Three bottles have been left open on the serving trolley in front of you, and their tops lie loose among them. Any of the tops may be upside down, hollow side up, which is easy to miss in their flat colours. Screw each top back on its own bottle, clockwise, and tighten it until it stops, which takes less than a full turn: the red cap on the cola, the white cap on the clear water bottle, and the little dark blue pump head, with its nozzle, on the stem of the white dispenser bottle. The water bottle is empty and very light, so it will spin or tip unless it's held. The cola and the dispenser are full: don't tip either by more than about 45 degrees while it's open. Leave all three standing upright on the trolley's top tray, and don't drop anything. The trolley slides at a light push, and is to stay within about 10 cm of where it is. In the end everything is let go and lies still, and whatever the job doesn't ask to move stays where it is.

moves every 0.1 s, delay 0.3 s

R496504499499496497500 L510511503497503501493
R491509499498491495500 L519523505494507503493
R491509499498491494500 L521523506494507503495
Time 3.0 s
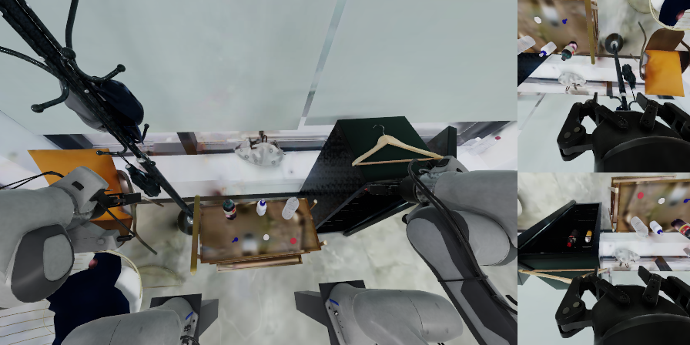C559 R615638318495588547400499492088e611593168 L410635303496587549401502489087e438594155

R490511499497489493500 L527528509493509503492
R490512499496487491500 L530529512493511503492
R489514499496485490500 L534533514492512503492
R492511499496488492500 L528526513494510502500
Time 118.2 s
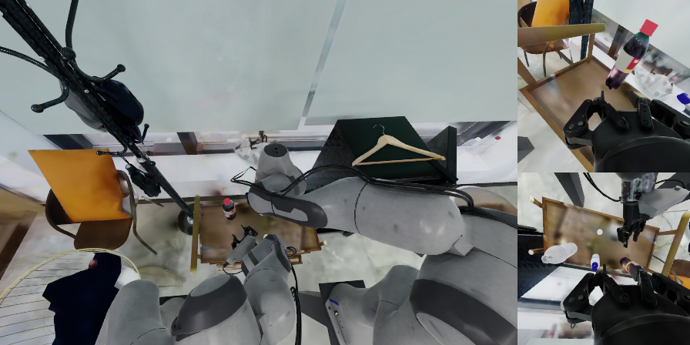C559 R515694323490599490405487471056e588570249 L489742306453551572568470566060e499599224

R536497499502517501500 L508503482494491486495
R538497500502517499500 L511502483493490486495
R543498501502519498500 L515502483492489484495
R535498503502515498500 L512501485493491487500
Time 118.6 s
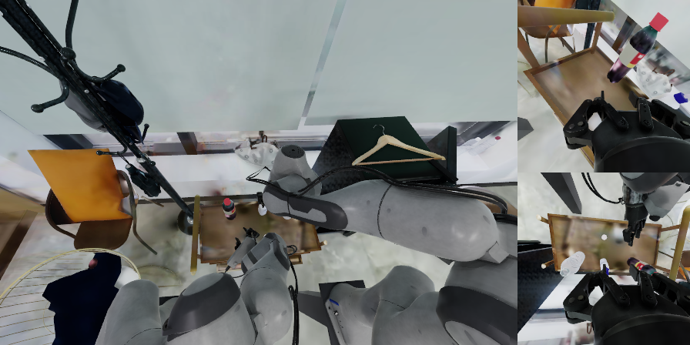C559 R527694321488599489402486485056e595568246 L493743302456559568560463571060e496596225

R537498503503516498500 L515500487493491487500
R540498502503516498500 L517499487492490486500
R545498502503518497500 L521499486492489485500
R537498503503515498500 L518500487493491488500
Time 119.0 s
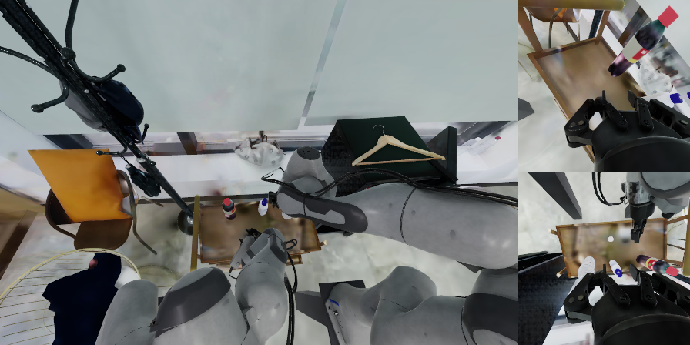C559 R538694320488599489401488500056e602567243 L498743301459567562550460577055e493593227

R537496502504516498500 L520499489492491488500
R539496501504517497500 L522500489492490487500
R544495500504518496500 L525499490491490486500
R536495500504515497500 L520499492492492489500
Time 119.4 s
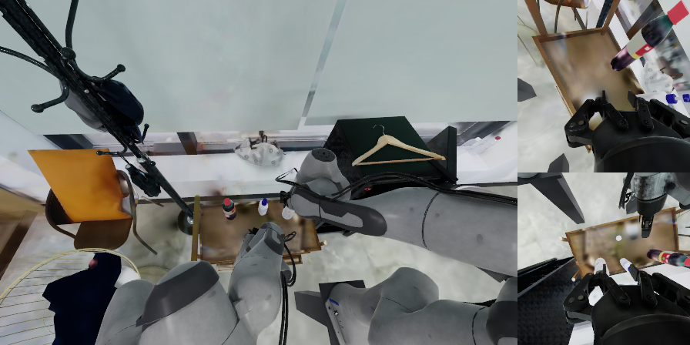C559 R550694319490599489401491513056e608566239 L503742299462574556538458582055e490589229

R537494499504516497500 L520499494492492489500
R540493497504517497500 L520499493491492489500
R545493496504518496500 L522499493490491488500
R537493497503515497500 L519499494492493490500
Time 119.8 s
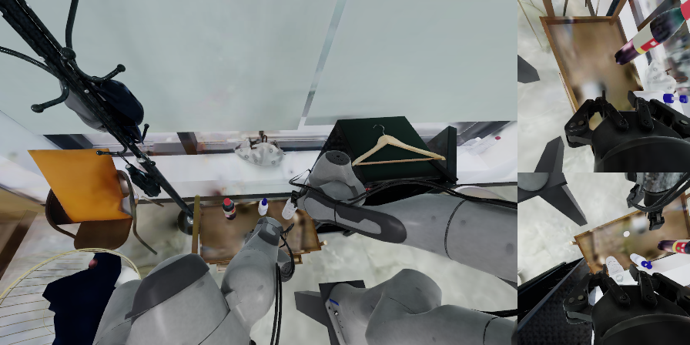C559 R562694318492599492404495527056e614566234 L508741299467581548525458587055e487587232

R538491495503515497500 L518499495491493489500
R540490494503517496500 L519499495491492489500
R545490494504518496500 L520499494490490488500
R536491495504515496500 L517499495492492490500
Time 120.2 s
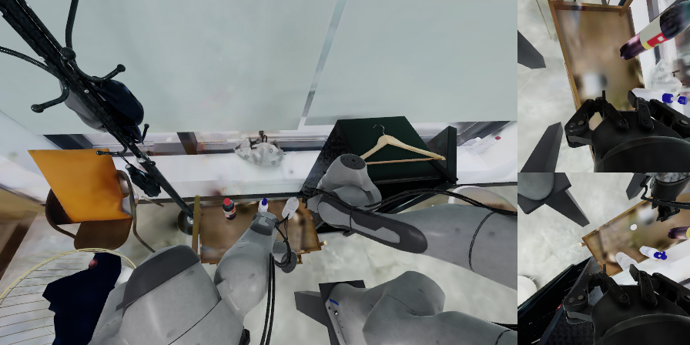C559 R574694317494600494409497540056e619566227 L513740298471587541513461591055e484585235

R536491494504515496500 L518498497490490488500
R538490494504516496500 L520497497488488485500
R529492497503513497500 L522496499486485483500
R519493499503509497500 L521495502485484483500
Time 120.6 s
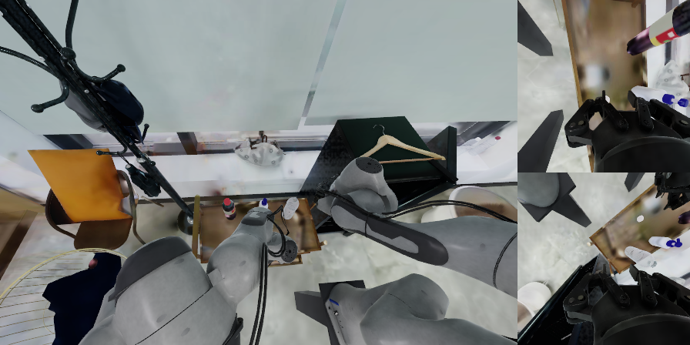C559 R586692315497600496415499553056e622567219 L517739298476592532501467594055e481584239

R508494501503505498500 L521495503484483483500
R503496503502503498500 L521497503484482484500
R502496504502503498500 L518514503487486487500
R503496505502503498500 L514527503490490491500
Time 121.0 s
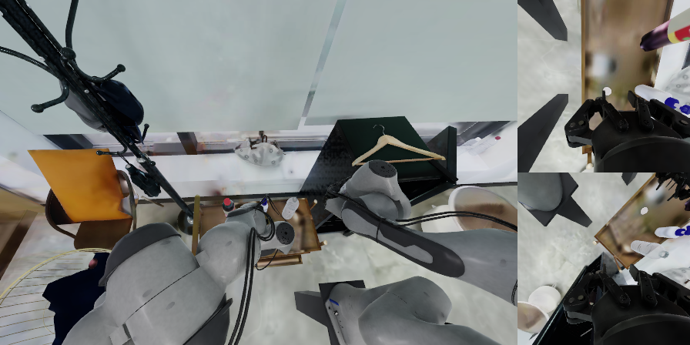C559 R593691313498600498421500561056e624569213 L522737299486598517482481596055e476583244

R502497505502502498500 L512537501493493494500
R502497504 L513542500495495495500
R501498503 L513536500497497496500
R501499503 L512532500498498497500
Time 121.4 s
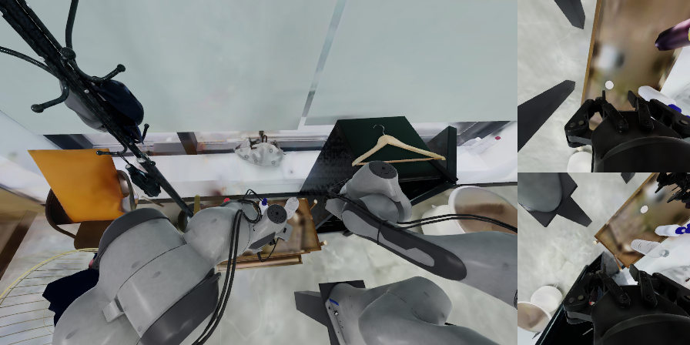C559 R594691313499600499422500562056e624569212 L524737301496600504467495594055e471584251

R500499502 L510528501498499497500
R500500502 L509525501499499497500
L508523502499499497500
L507522501
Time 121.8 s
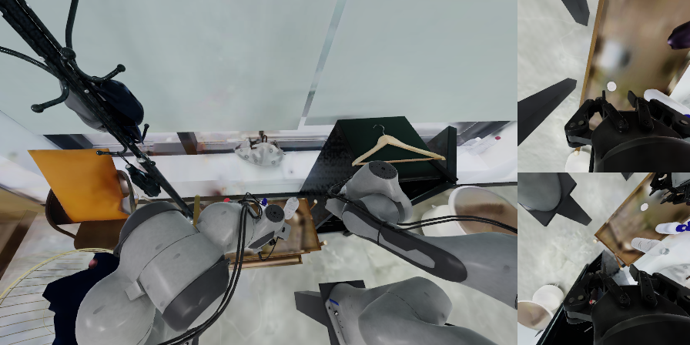C559 R594690313500600500422500563056e624569211 L526745301498600501465498594055e474588256

L507522501
L507521501
L506521501
L506519500
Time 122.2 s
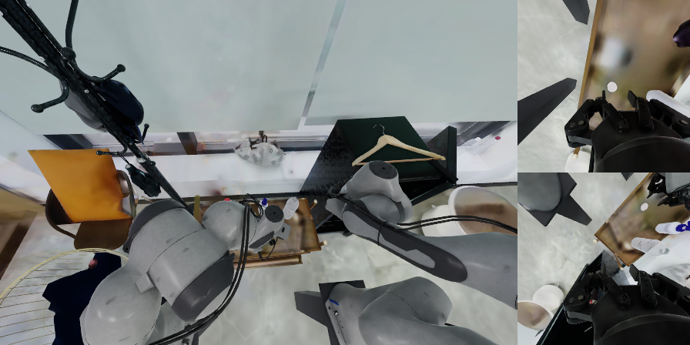C559 R594690313500600500422500563056e624569211 L526749301498600500464499593055e476591259

L506516500
L505513500
L505511500
L505511500
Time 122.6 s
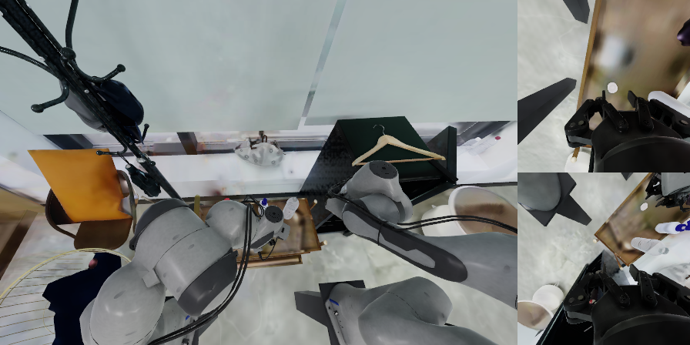C559 R594690313500600500422500563056e624569211 L526751302499600500464499593055e477593260

L505511500
L504510499
L503508499
L503504499
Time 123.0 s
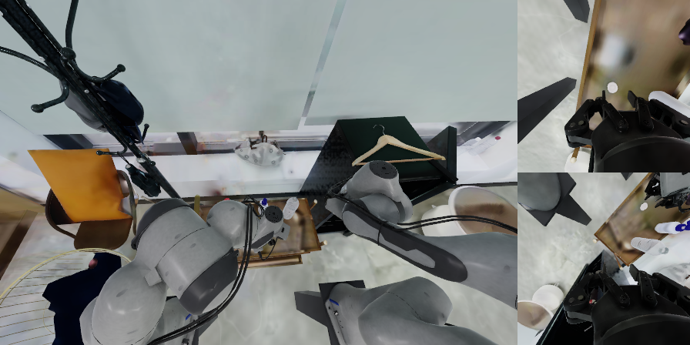C559 R594690313500600500422500563056e624569211 L527752302499600500464500593055e477594260

L502501500
L501498500
L500497500
L499498499
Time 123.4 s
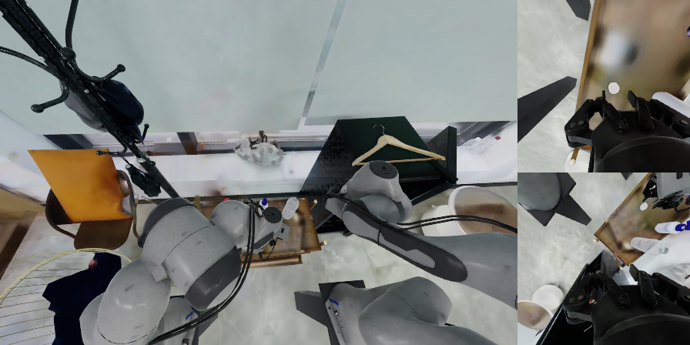C559 R594690314500600500422500563056e624569211 L527755302501600500464500593055e478596262

L499498499
L499498499
L499498499
L499498499
L499498499
L499498499
L498498499
L498498500
L498498500
L498498500
L498498500
L497499499
L497499499
L497500499
L498500499
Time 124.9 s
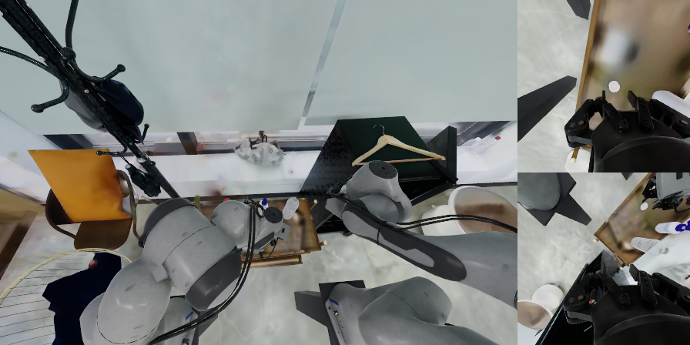C559 R594690314500600500422500563056e624569212 L528755302501600500464500593055e479596261

hold
hold
hold
hold
L500509500
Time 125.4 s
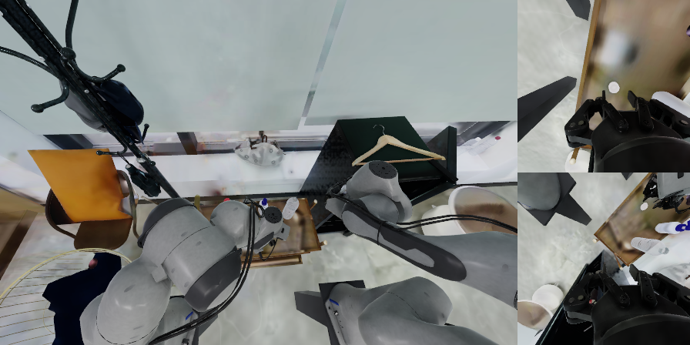C559 R594690314500600500422500563056e624569212 L528755302501600500464500593055e478596261

L500517501
L500523501
L501526501
L504527503
L507525505
L508523506
L509522507
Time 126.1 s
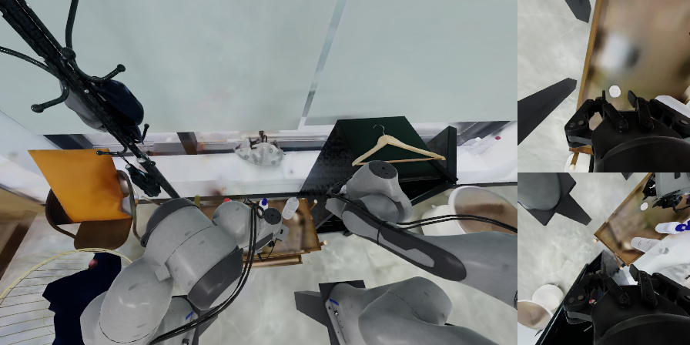C559 R594690314500600500422500563056e624569212 L526757300499600499464501593055e479597262

L509522507
L509522507
L509520507
L509517506
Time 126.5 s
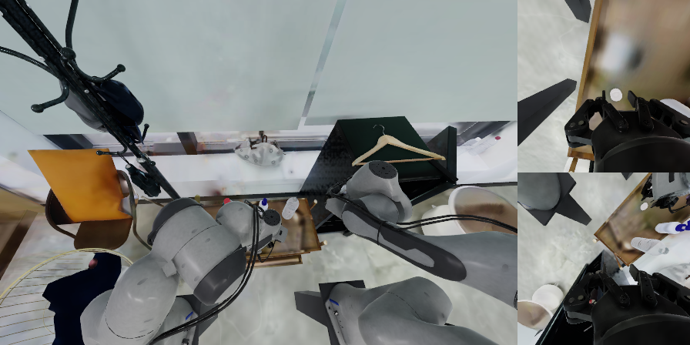C559 R594690314500600500422500563056e624569212 L525761300499600499464501593055e481600263

L509514506
L509512506
L508511506
L508511506
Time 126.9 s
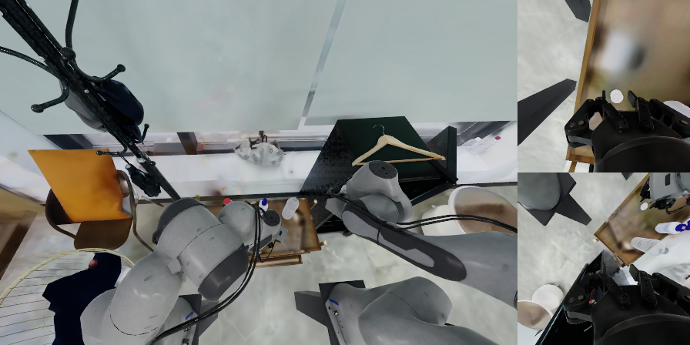C559 R594690314500600500422500563056e624569212 L526763300499600499464501593055e482602264

L506510505
L504508504
L503505502
L501501501
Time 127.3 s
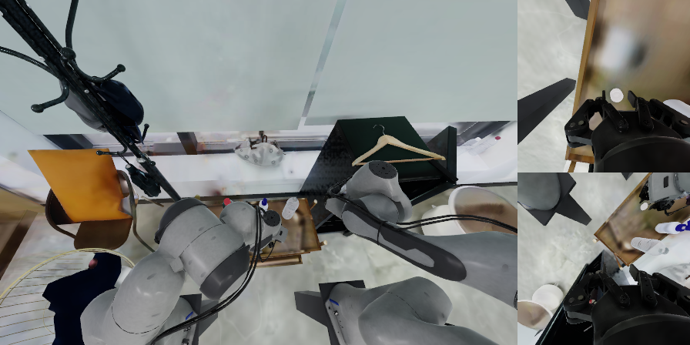C559 R594690314500600500422500563056e624569212 L527765301500600499464501593055e482603265

hold
L499497500
L499497499
L499497499
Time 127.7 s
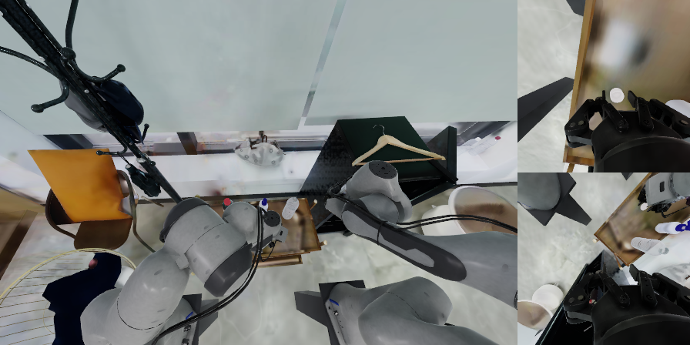C559 R594690314500600500422500563056e624569212 L528767302501600500464500593055e484605266

L499497499
L499497499
L499497499
L499497499
L498497499
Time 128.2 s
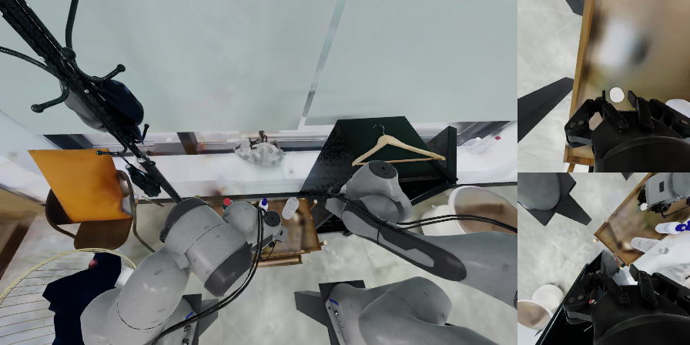C559 R594690314500600500422500563056e624569212 L528767302501600500464500593055e484605266

L498497499
L498498499
L498498499
L497499498
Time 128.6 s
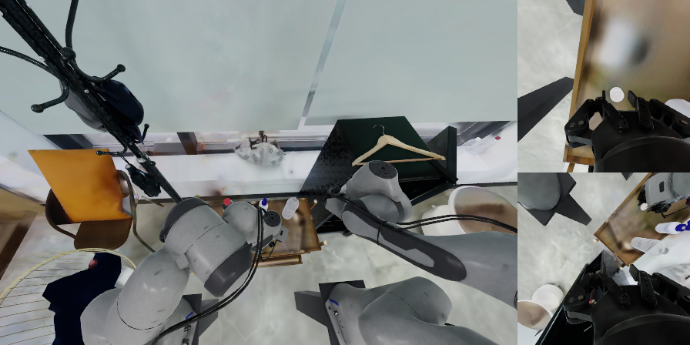C559 R594690314500600500422500563056e624569212 L528767302501600500464500593055e483605266

L497499498
L498500499
hold
hold
hold
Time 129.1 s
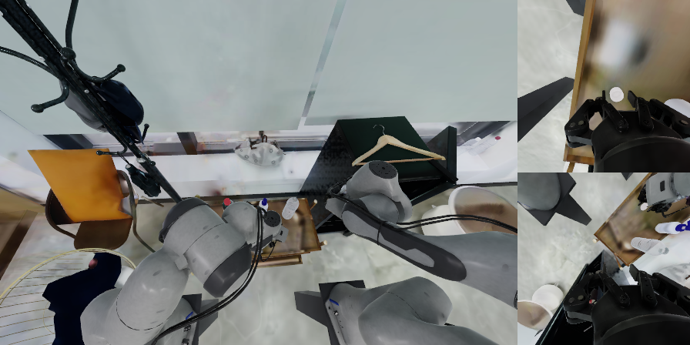C559 R594690314500600500422500563056e624569212 L528766302501600500464500593055e483605265

L500500500500500501460
L500500500500500501460
L500500500500500501460
L500500500500500501460
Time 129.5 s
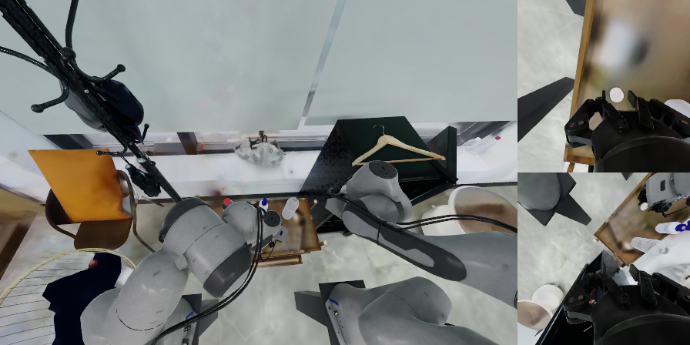C559 R594690314500600500422500563056e624569212 L528766302500600500464500593053e483605265

L500500500500500501468
L500500499499500501471
L500500499499500501471
L501500499500500500471
